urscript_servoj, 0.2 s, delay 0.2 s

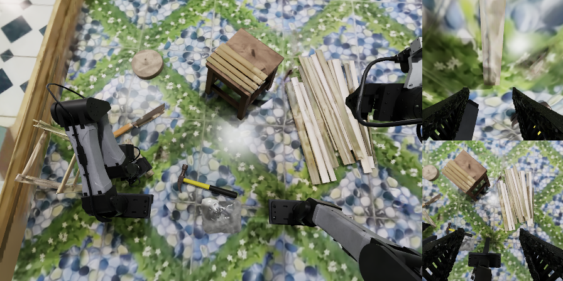R joints -13 77 99 -85 -6 -13, 272 -352 608, 45 1 -89, 2 -100 0, 94. L joints 10 156 19 51 -3 -31, 134 336 78, 5 5 -100, 66 -75 0, 73. Camera 81 -17 1005, 22 3 -97, 4 -100 -2
servoj([-0.2314, 1.3516, 1.7287, -1.4883, -0.1099, -0.2277]) # right
rq_move(0) # right
servoj([0.1713, 2.7181, 0.3239, 0.8891, -0.0558, -0.5461]) # left
rq_move(56) # left

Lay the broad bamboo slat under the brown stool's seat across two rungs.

servoj([0.2031, 2.8878, 0.4480, 0.9313, -0.0445, -0.5059]) # left
rq_move(59) # left
